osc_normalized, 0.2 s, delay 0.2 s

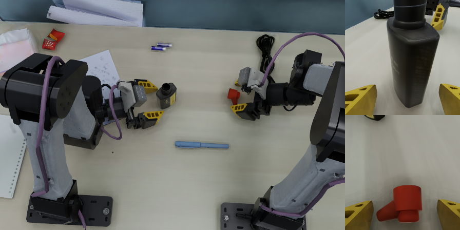R 314 -174 17, 15 80 -58, 98 -19 -1, 65. L 284 42 28, 30 -93 -20, -95 -31 3, 64. Camera 14 -15 796, 29 2 -96, 5 -100 0

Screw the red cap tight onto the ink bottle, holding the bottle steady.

[0.005, -0.003, 0.002, 0.001, 0.002, 0.004, 0.06, -0.003, 0.000, -0.005, 0.000, 0.000, 0.000, -0.35]
